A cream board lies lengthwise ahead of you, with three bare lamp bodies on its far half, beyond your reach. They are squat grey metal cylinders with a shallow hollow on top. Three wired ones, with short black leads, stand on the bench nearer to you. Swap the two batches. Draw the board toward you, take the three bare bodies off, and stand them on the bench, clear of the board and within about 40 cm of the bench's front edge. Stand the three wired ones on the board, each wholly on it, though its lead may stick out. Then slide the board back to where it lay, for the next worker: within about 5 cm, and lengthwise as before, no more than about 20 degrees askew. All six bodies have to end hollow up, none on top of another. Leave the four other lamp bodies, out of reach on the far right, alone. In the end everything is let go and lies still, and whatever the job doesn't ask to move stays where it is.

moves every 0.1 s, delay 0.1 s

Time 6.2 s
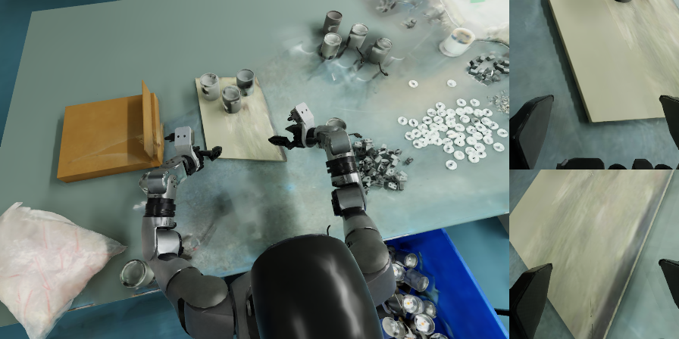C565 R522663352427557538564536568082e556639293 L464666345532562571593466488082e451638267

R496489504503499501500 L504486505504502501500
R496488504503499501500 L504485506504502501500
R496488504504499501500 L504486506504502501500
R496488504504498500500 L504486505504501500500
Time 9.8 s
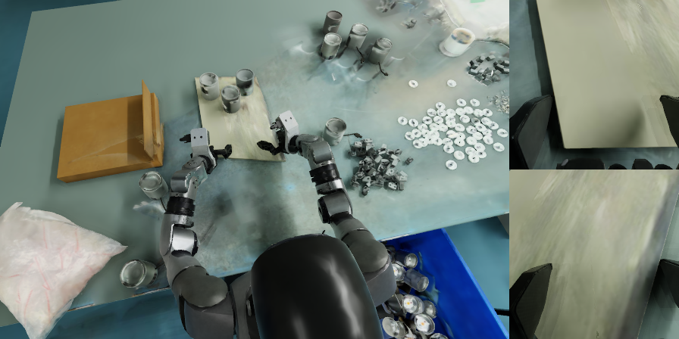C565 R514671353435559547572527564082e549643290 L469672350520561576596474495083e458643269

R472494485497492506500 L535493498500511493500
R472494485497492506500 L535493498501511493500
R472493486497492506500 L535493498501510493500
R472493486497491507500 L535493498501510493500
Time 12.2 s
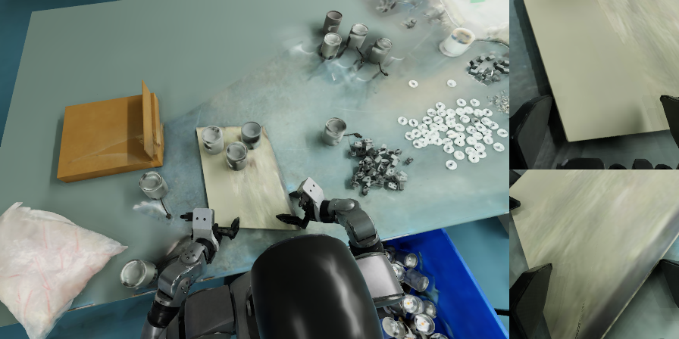C565 R526671298420557521545533583082e572656252 L478672294527562574596474486083e453649217

R484487480499490508500 L524482494507509493500
R483487486499491508500 L523482500506509493500
R484488486499491508500 L523483500506509493500
R484488487499491508500 L524483500506508492500
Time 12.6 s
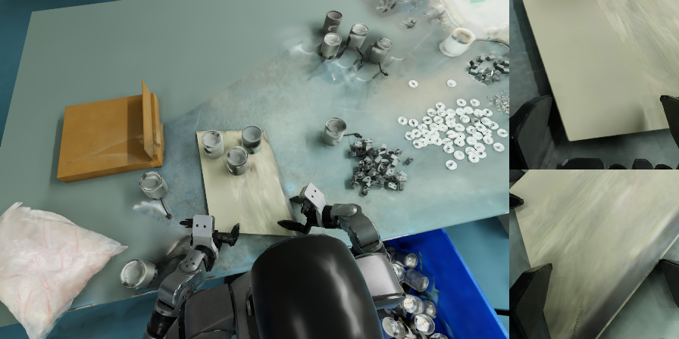C565 R526671295420557519543533584082e574655249 L478672291527562574596476485083e454647213

R484488487499491508500 L524483500506508492500
R484488487499491508500 L524483500506508492500
R484488487499492508500 L524483500506508492500
R484488487499492508500 L524483500506508492500
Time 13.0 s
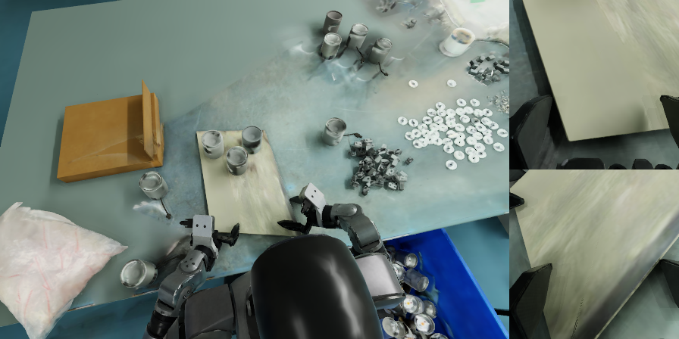C565 R526671295420557519543533584082e574655249 L478672291527562574596476485083e454647213

R489491491500494506500 L517488500504506494500
R493495495500497503500 L510493500502504497500
R501491499500496504500 L501490499503504496500
R507486502500495505500 L494486498503505495500
R507474504503499504500 L495477500505503497500
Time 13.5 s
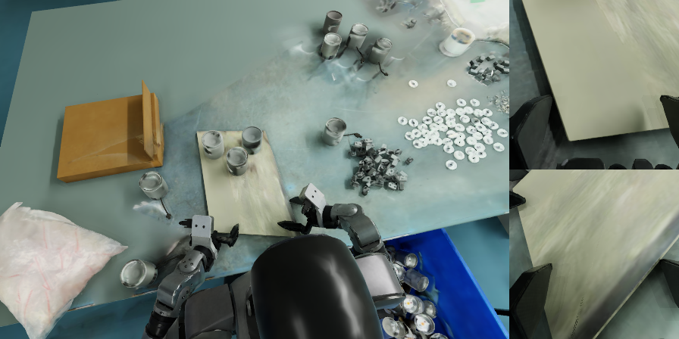C565 R526670294418555516540535585082e574655250 L478672290530561573595474483083e454646213

R506467508508505501500 L497473503506499501500
R514466520507508497500 L505468509506499504500e485493513
R526471534506509493500 L508466515506501506500e478493526
R538480546502509491500 L512470524505504506500
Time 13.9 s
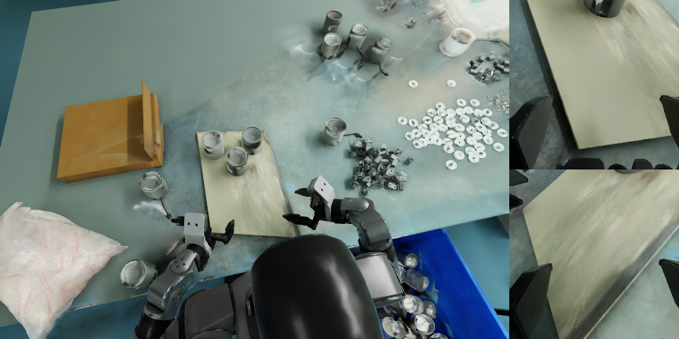C565 R530660299419554523544528585082e576654255 L476663293528557577596478482082e450643215

R541486549500509491500 L513477528504504504500
R542489552499508491500 L512485530502505504500
R541488553501508492500e521463526 L511490530500505504500
R541490554501508491500e517463523 L510491531500506505500
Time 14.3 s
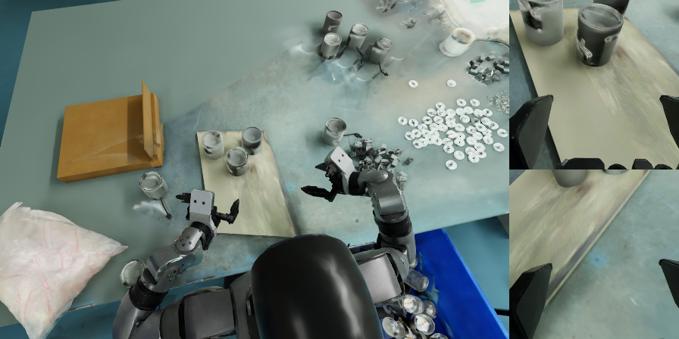C565 R544654315430564531555521581082e582645269 L479652305528552580596485476082e443641232

R540488553502508492500 L510491532501506505500
R539489554503511493500 L508493530501505505500
R543488555505514492500 L508491530502505505500
R540489550506518494500 L506492526502504505500
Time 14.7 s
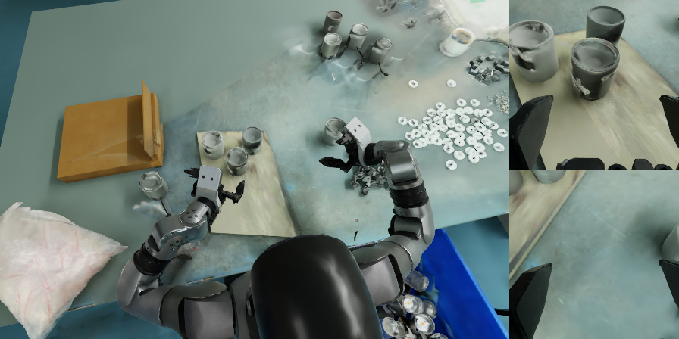C565 R557651333440570539565513575082e585633277 L483648316531552579595491469082e442640247

R537489545507520495500 L505491524503504504500
R528491533506517496500 L504493517503503503500
R520491525505514497500 L502492514503502503500
R511492514504508499500 L502493508503502502500
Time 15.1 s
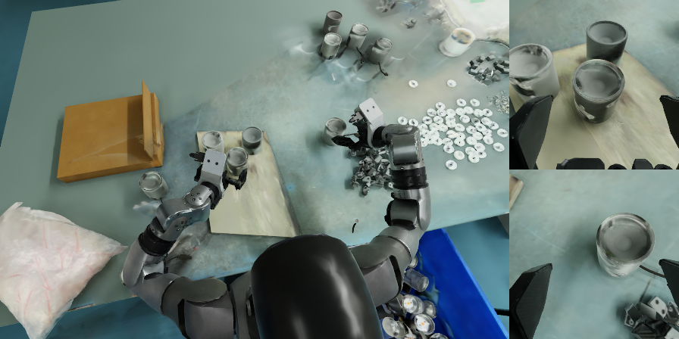C565 R567649346454571554580506560082e583630283 L485647324532553579594494466082e444638255

R505492508504504500500 L502493505503501501500
R502491505503501500500 L502493502503501500500
R501491504503500500500 L502492502503501500500
R500491504 L501492502503501501500
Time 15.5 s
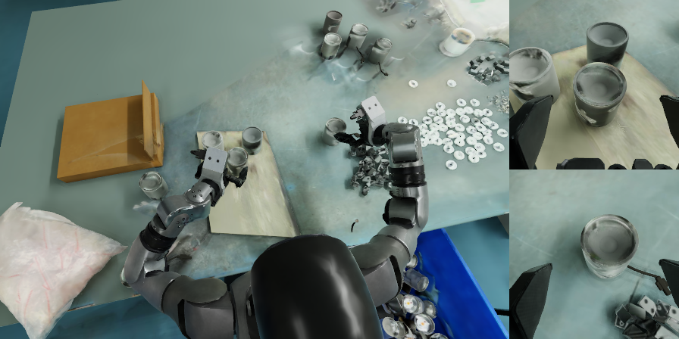C565 R568649348458571556582505556082e582630284 L485647325532553578593495465082e444638256

R500490504504500500500 L501492502503500501500
R501491504503500500500 L501492502503500501500
R501490504503500500500 L502492502503501500500
R501490504503500500500 L503491502503501500500
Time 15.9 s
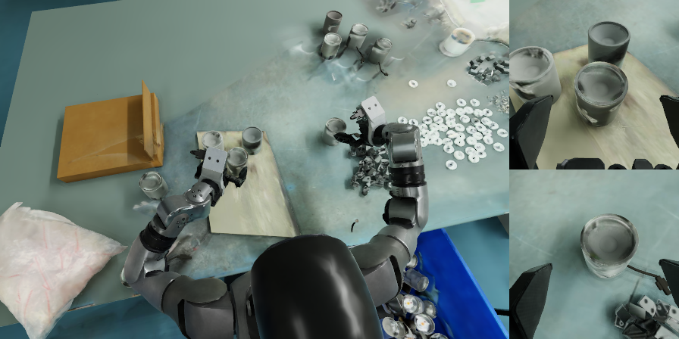C565 R569650348458571556582505556082e582630284 L484647325532553579594495465082e444638256

R500490504503500500500 L502491502503501500500
R500489505504500500500 L502491502503501500500
R500489505504500500500 L502492502503501500500
R500489505504500500500 L502492502504501501500
R500489504503500500500 L502491502504501501500
R500489504503500500500 L502491501503501500500
R501492503 L502492501503501500500
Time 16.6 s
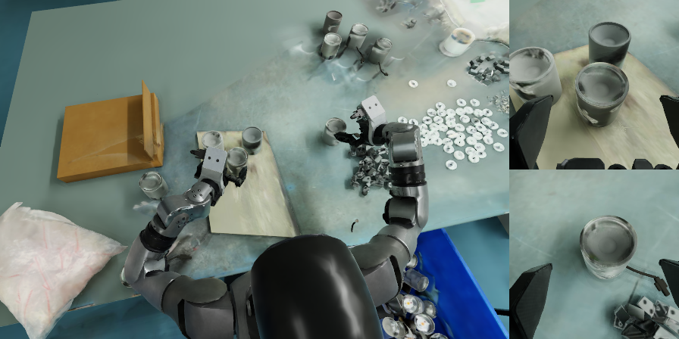C565 R568649348458571556582504557082e582630284 L484647325531553579594496465082e444638256

R501493503 L503492501503501500500
R501493503 L502491502503501500500
R501493503 L502492501503501500500
R500494502 L502492501503501500500
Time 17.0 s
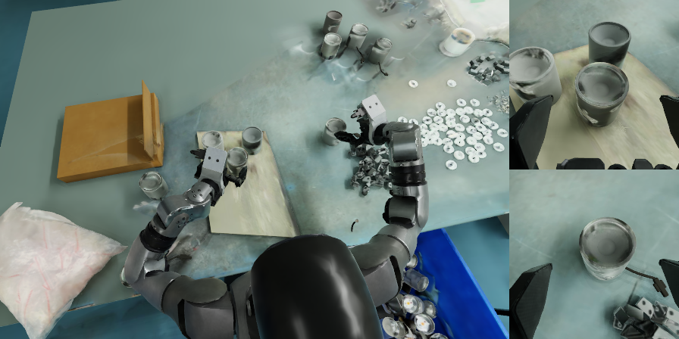C565 R569649348458571557582504556082e582629284 L484647325532553579594496465082e444638256

R500494502 L502491502504501501500
R500494502 L502491502503501500500
R500494502 L502491501503501500500
R500494502 L503491501503501500500
R500494502 L502491502504501501500
R500496502 L502491502503501500500
R501497501 L502491501503501500500
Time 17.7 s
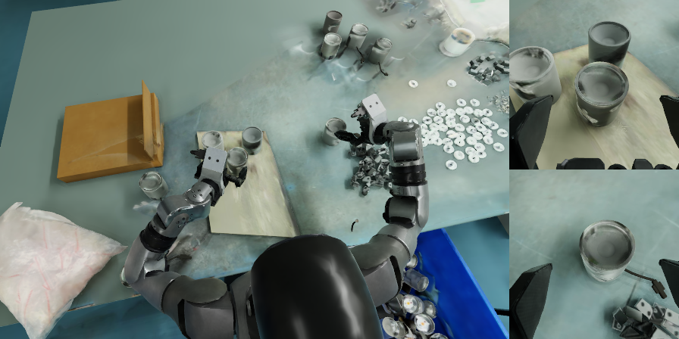C565 R568648349457570557582504557082e582629284 L484647325532553579594495465082e444638256

R501498501 L503491501503501500500
L502491502504501500500
L502491502504501500500
L502491502504501500500
L502490502504501500500
L502490502504501500500
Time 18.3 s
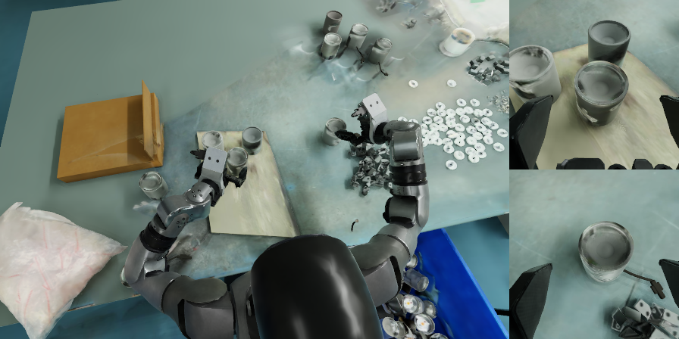C565 R569648349458570558582503557082e582629284 L484648325532553578594495465082e445638256

R496511508 L504502510504501500500
R491523516 L506515519504501500500
R487536521 L508527526503500501500
R488540522 L507531528503500502500
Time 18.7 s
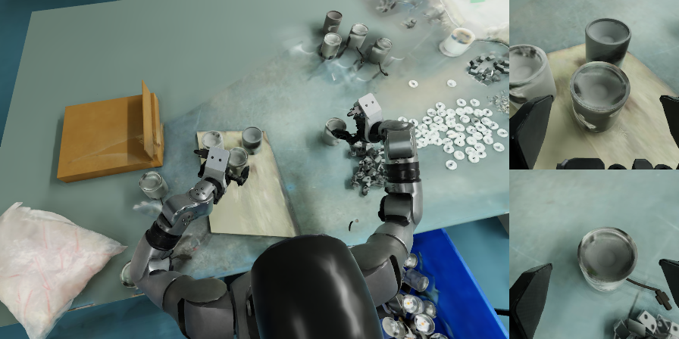C565 R566652352457569558582504557082e579631286 L486652328533553578593494465082e447641257

R491535518 L506525524504500502500
R494529515 L505518520504500502500
R496518508 L505506512504501501500
R497510503 L504497507504501500500
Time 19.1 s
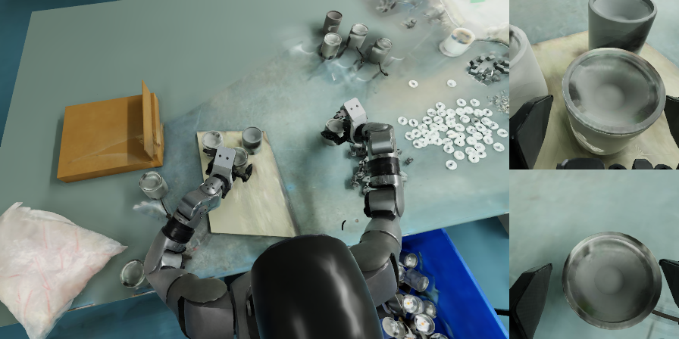C565 R563663358457569558583504556082e573633290 L488664335531554578594495466082e451645259

R498503500 L503489505504501500500
R496501500 L503489504504501500500
R496502500 L503490503504502500500
R496502500 L504489504504502500500
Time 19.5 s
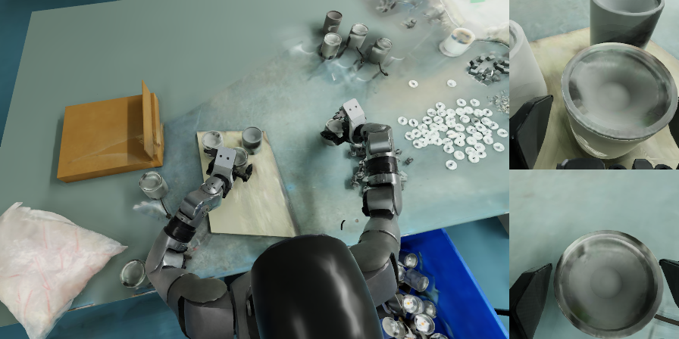C565 R563664359458570558583504556082e572633290 L488665336531554578594495466082e452646260

R496501500 L504489504504501500500
R496501500 L503489504503501500500
R496501500 L504488503504501500500
R496501500 L503488503504501500500
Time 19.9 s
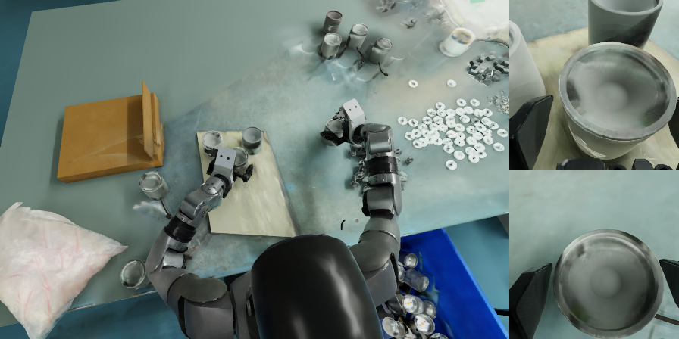C565 R563664359458570558583504556082e572633290 L488666336532554578594495465082e452646260

R496501500 L503488503504501500500
R496501500 L504488503504502499500
R497500500 L504488503504502499500
R498499500 L503488503504501500500
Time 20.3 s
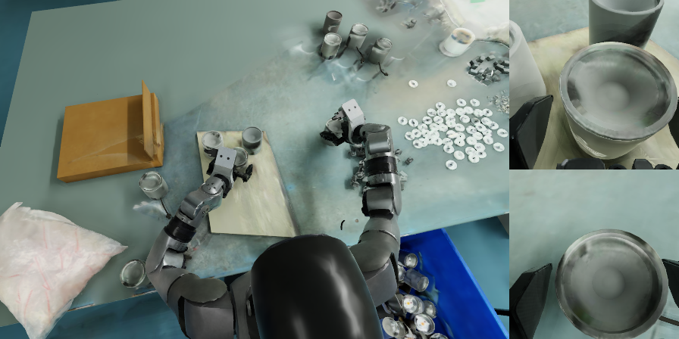C565 R563665358458570558583504556082e572633290 L488665336531554578594495465082e452646260

R498499500 L503488504504501500500
L503489503504501500500
L503489503504501500500
L503488503504501500500
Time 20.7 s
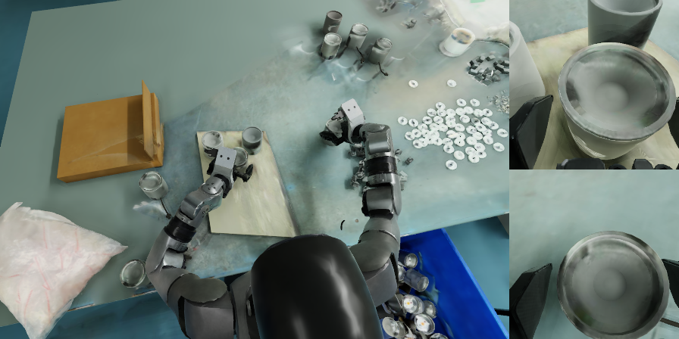C565 R563664359458570558583503556082e572633290 L488665335532554578594495465082e452646260

L503488504504501500500
L503488503504501500500
L503488503504501500500
L504488503504501500500
L504488503504502500500
L504488503504502500500
L504488503504502500500
R500500500500500500460 L503488504504501500460
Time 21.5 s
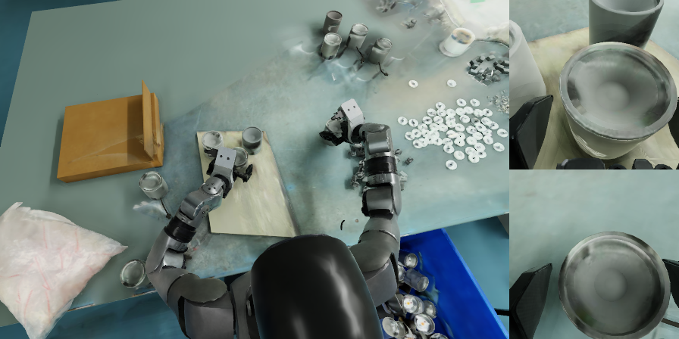C565 R563664359458570558582503556082e572633290 L488665336531554578594496466082e452646260

R500501500500500500460 L503488504504501500460
R500501500500500500460 L503489504504501500460
R500500500500500500460 L503488503504501500460
R500500500500500500460 L503488504504501500460
